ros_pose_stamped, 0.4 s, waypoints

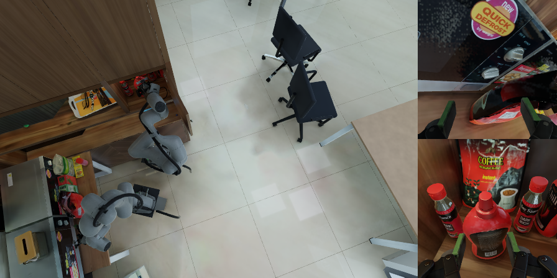R 28 -571 632, 65 -59 -47, -67 -74 -1, 62. L 350 519 186, 93 -10 -34, 16 -73 66, 91. Camera -619 173 2121, 6 -29 -95, -98 -21 0
right_pose: {position: {x: 0.0276, y: -0.5708, z: 0.6320}, orientation: {x: 0.799, y: -0.311, z: 0.481, w: 0.183}}
right_gripper: {position: 0.0623}
left_pose: {position: {x: 0.3497, y: 0.5194, z: 0.1862}, orientation: {x: 0.773, y: 0.271, z: 0.517, w: 0.248}}
left_gripper: {position: 0.0908}

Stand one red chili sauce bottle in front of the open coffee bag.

right_pose: {position: {x: 0.0274, y: -0.5752, z: 0.6355}, orientation: {x: 0.801, y: -0.312, z: 0.477, w: 0.184}}
right_gripper: {position: 0.0625}
left_pose: {position: {x: 0.3497, y: 0.5194, z: 0.1862}, orientation: {x: 0.773, y: 0.271, z: 0.518, w: 0.248}}
